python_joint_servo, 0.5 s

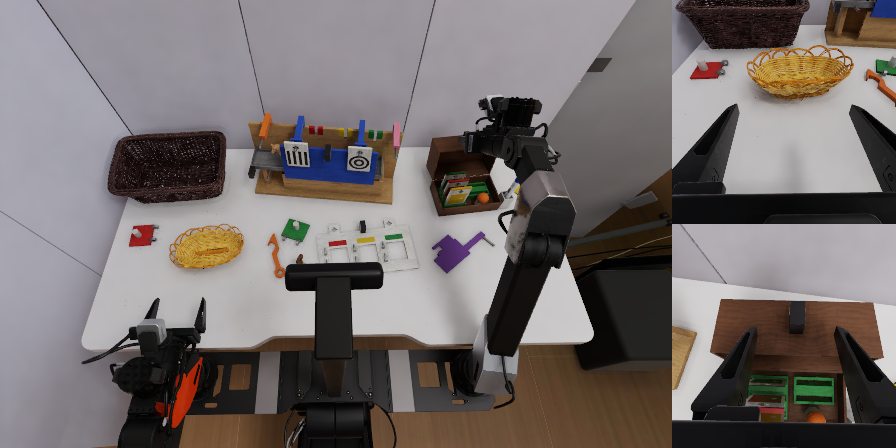R joints -7 120 -108 27 12 -9, 537 -361 168, 76 11 -64, 14 -99 -1, 63. L joints 0 2 0 3 2 0, 129 334 96, 99 2 -14, 2 -100 1, 94. Camera -113 -1 855, 50 -1 -87, -1 -100 0
right.servo_j([-0.120, 2.096, -1.877, 0.463, 0.211, -0.150])
right.gripper.move(0.063)
left.servo_j([-0.002, 0.029, -0.001, 0.046, 0.040, -0.001])
left.gripper.move(0.094)

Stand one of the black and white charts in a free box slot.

right.servo_j([-0.202, 1.594, -1.049, 0.017, 0.310, -0.160])
right.gripper.move(0.076)
